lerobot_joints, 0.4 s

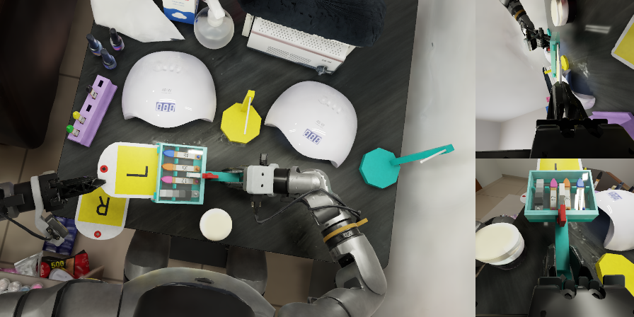R joints -29 -45 46 9 24 -13 56, 224 -24 58, -5 87 -49, 99 11 10, 18. L joints 27 78 12 4 87 -57 62, 168 202 124, 39 -89 -25, 7 30 -95, 3. Camera 146 30 859, 15 -9 -99, 17 -98 11
{"right_j1.pos": -29.2, "right_j2.pos": -44.7, "right_j3.pos": 46.2, "right_j4.pos": 8.5, "right_j5.pos": 23.9, "right_j6.pos": -12.9, "right_j7.pos": 55.8, "right_grip.pos": 22, "left_j1.pos": 27.5, "left_j2.pos": 77.7, "left_j3.pos": 11.7, "left_j4.pos": 3.8, "left_j5.pos": 86.6, "left_j6.pos": -56.7, "left_j7.pos": 62.5, "left_grip.pos": 3}

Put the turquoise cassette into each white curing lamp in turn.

{"right_j1.pos": -29.3, "right_j2.pos": -44.5, "right_j3.pos": 46.3, "right_j4.pos": 8.2, "right_j5.pos": 23.8, "right_j6.pos": -12.8, "right_j7.pos": 55.7, "right_grip.pos": 0, "left_j1.pos": 27.5, "left_j2.pos": 77.7, "left_j3.pos": 11.7, "left_j4.pos": 3.4, "left_j5.pos": 86.6, "left_j6.pos": -56.7, "left_j7.pos": 62.5, "left_grip.pos": 0}
